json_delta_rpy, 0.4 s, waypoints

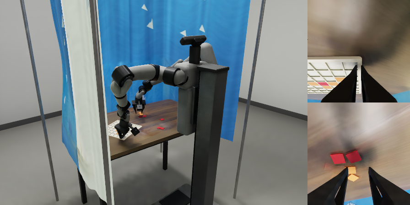R 501 12 33, 12 -7 -99, 53 85 0, 40. L 276 313 17, 24 9 -97, -35 94 0, 7. Camera -852 983 719, 72 -60 -34, -64 -77 0

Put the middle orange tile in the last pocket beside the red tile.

{"right": {"position": {"x": 12.5, "y": -31.4, "z": -13.8}, "rotation": {"roll": -1.8, "pitch": -3.0, "yaw": 3.6}}, "left": {"grip": 0.02}}
